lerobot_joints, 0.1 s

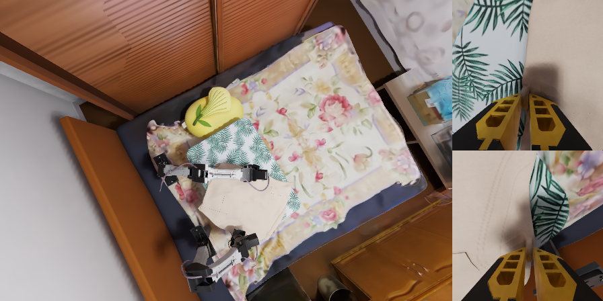R joints -12 87 46 -53 2 34, 209 -305 316, -7 -1 -100, -71 -70 5, 9. L joints -30 149 131 -54 -3 14, 498 -25 300, 30 -12 -95, -68 -72 -13, 9. Camera 354 103 1542, 4 6 -100, 88 -47 0
{"right_j1.pos": -11.7, "right_j2.pos": 86.6, "right_j3.pos": 45.9, "right_j4.pos": -53.1, "right_j5.pos": 1.6, "right_j6.pos": 34.0, "right_grip.pos": 9, "left_j1.pos": -30.4, "left_j2.pos": 148.7, "left_j3.pos": 130.9, "left_j4.pos": -53.9, "left_j5.pos": -2.6, "left_j6.pos": 14.5, "left_grip.pos": 9}

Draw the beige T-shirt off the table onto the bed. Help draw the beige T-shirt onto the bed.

{"right_j1.pos": -18.8, "right_j2.pos": 89.7, "right_j3.pos": 51.8, "right_j4.pos": -53.2, "right_j5.pos": 1.0, "right_j6.pos": 17.9, "right_grip.pos": 0, "left_j1.pos": -33.3, "left_j2.pos": 145.9, "left_j3.pos": 130.6, "left_j4.pos": -54.7, "left_j5.pos": 0.5, "left_j6.pos": 6.7, "left_grip.pos": 0}
